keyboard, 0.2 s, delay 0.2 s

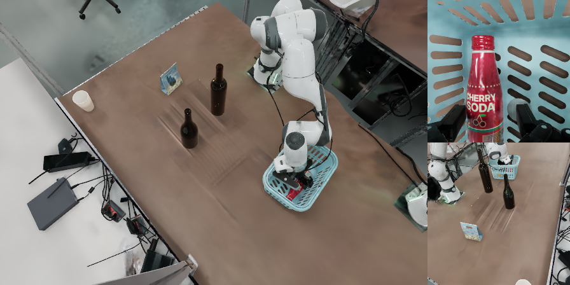R 398 1231 307, 27 94 -22, -73 35 59, 65. Camera 1268, 0 92 39, 100 0 0

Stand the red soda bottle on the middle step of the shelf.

> a1 f1 w1 i1 j1
